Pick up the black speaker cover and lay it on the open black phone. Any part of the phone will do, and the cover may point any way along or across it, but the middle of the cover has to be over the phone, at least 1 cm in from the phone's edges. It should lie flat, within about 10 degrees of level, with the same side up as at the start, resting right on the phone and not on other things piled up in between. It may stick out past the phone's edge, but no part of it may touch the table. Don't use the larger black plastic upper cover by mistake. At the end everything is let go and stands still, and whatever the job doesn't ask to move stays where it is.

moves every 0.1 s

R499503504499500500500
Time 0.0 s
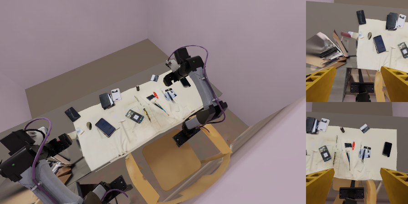C558 R531659387473588539581498559093 L388658280472588538580499561093

R498512514497502498500
R496526529493504496500
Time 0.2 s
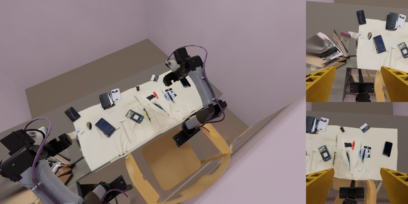C558 R530661388474589537581499559093 L388658280472588538580499561093

R496542545490506495500
R497556556487509494500
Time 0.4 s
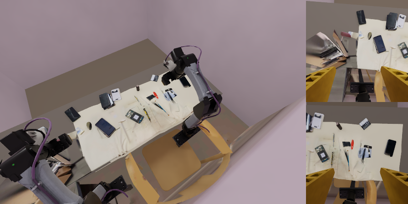C558 R529669395478593530582501557093 L388658280472588538580499561093

R500567561487511492500
R503577560486511491500
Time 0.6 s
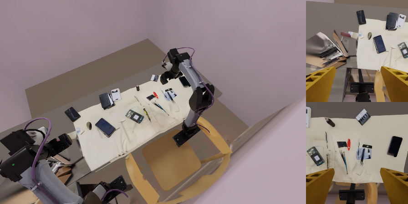C558 R529682404484597521585502553093 L388658280472588538580499561093

R507583556487511491500
R512584550488511491500
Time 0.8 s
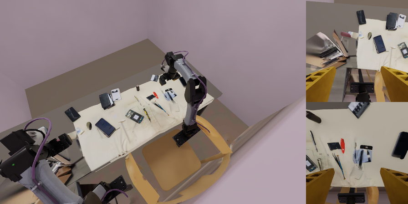C558 R530698411490599511587503549093 L388658280472588538580499561093

R514579541490511492500
R515570532492510492500
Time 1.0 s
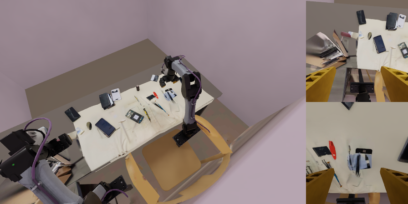C558 R532712417495600503589503544093 L388658280472588538580499561093

R513556523494508493500
R510535516497506495500
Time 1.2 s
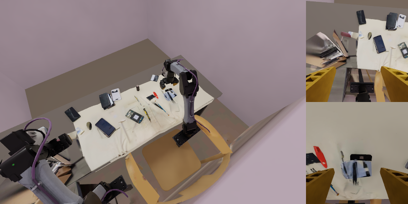C558 R533722420498600499591503542093 L388658280472588538580499561093

R506515511500504497500
R504502508501503498500
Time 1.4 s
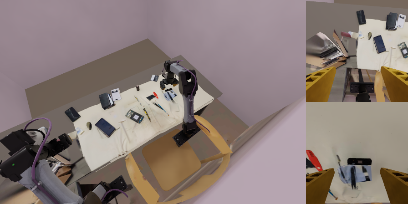C558 R534725421498600499591502541093 L388658280472588538580499561093

R504498506501502498500
R504498504500502498500
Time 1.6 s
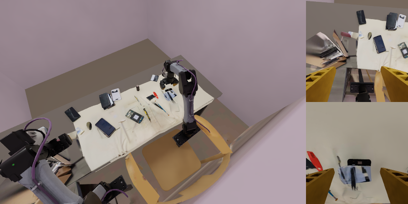C558 R533724422498600500591502540093 L388658280472588538580499561093

R505500502500502497500
R505500501499502497500
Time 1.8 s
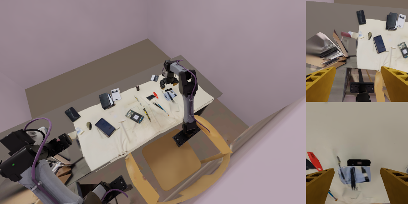C558 R534724422498600501592501540093 L388658280472588538580499561093

R504501500499502498500
R503501499
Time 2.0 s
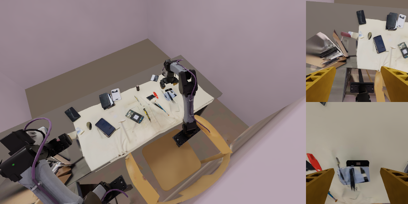C558 R534724423499600501592500539093 L388658280472588538580499561093

R503502496
R502502496
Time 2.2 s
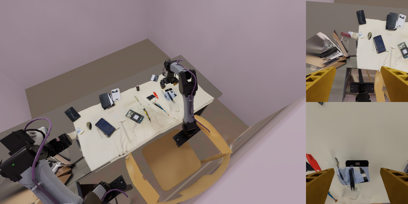C558 R534724423499600501592500539093 L388658280472588538580499561093

R501501496
R501501496
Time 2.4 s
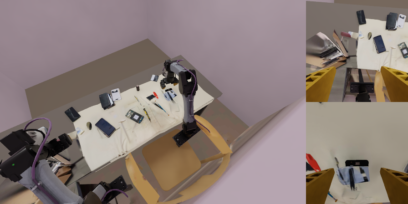C558 R534724423500600501592500539093 L388658280472588538580499561093

R500500497
hold
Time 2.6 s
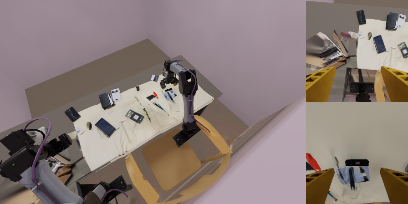C558 R535724422500600500592500539093 L388658280472588538580499561093

hold
hold
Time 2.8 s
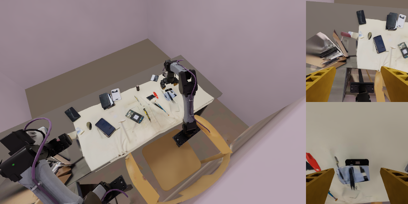C558 R535724422500600500592500539093 L388658280472588538580499561093

hold
hold
R501507499500500500489
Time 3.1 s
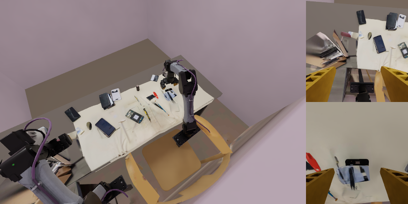C558 R535724422500600500592500539091 L388658280472588538580499561093

R503513498500500500489
R503515497500500500494
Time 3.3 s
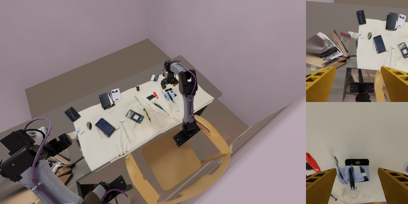C558 R535725421500600499592500538083 L388658280472588538580499561093

R503517498
R501515502
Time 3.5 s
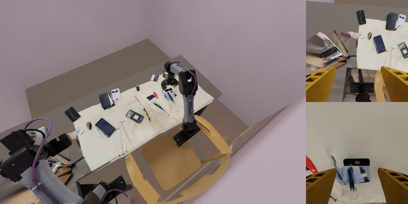C558 R536727420501600498592500538083 L388658280472588538580499561093

R500515503
R500515503
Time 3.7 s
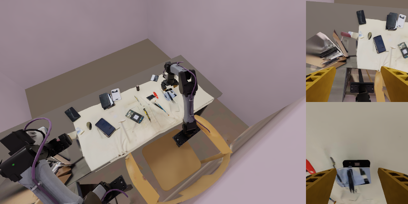C558 R536728421500600498592500538083 L388658280472588538580499561093

R501515502
R500515503
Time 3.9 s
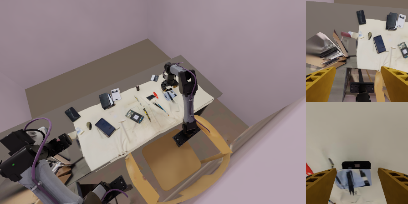C558 R536730421500600498592500538083 L388658280472588538580499561093

R500515503
R500513502
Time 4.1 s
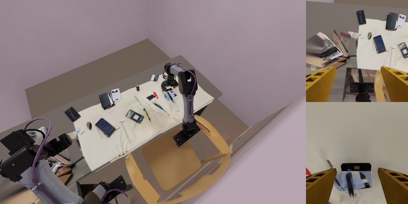C558 R536731421500600499592500538083 L388658280472588538580499561093

R500510501
R500507502
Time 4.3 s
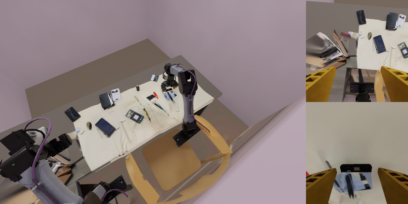C558 R536732421500600499592500538083 L388658280472588538580499561093

R500506502
R500506502
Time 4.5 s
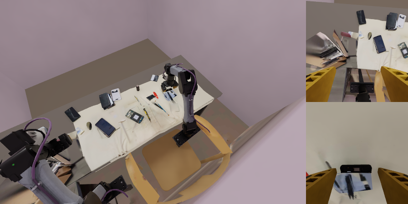C558 R536732421500600499592500538083 L388658280472588538580499561093

R500506501
R500504501
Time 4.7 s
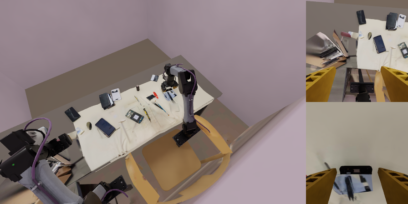C558 R536733421500600499592500538083 L388658280472588538580499561093

R500502501
R501502500
R501502500
R501502499
R501502499
R501502499
R501502499
R501502499
R501502499
R501502499
R501502499500499500495
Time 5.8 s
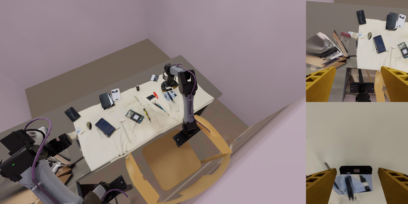C558 R536733421500600499592500538082 L388658280472588538580499561093

R501502499500499500495
R500502499499499500492
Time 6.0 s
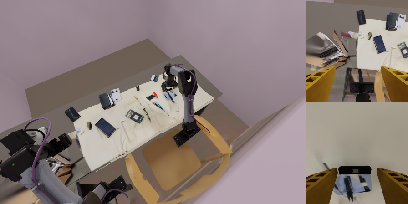C558 R536733421501600500593499538078 L388658280472588538580499561093

R499502498499499501492
R499502498499499501492
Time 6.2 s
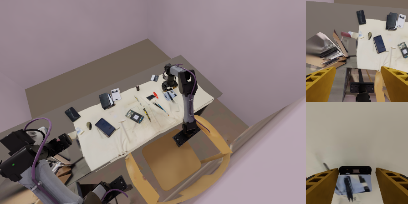C558 R536733421501600500592499538073 L388658280472588538580499561093

R499502499500500501492
R499502499499500500492
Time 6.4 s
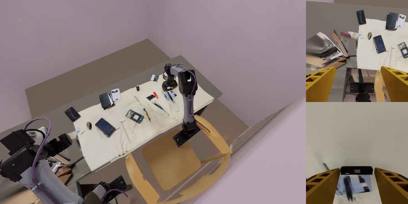C558 R536733421501600500592499538067 L388658280472588538580499561093

R499502498499500500492
R499502498499500500492
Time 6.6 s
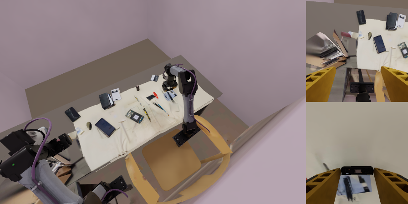C558 R536733422501600500592499538065 L388658280472588538580499561093

R499502499499500500495
R499502499499500500495
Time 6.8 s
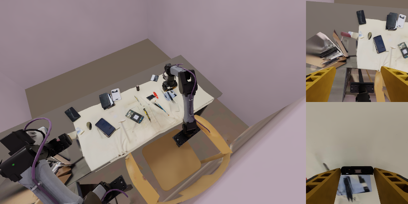C558 R536733422501600500592499538065 L388658280472588538580499561093

R499496499499500500506
R499489499
R499473499
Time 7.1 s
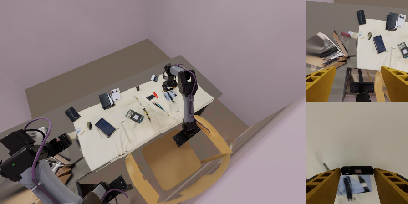C558 R536733421501600500592499538065 L388658280472588538580499561093

R499458499
R499459500
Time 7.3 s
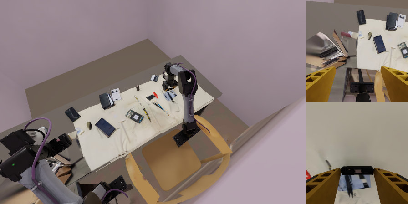C558 R536730422501600499592500538065 L388658280472588538580499561093

R499466500
R500475497
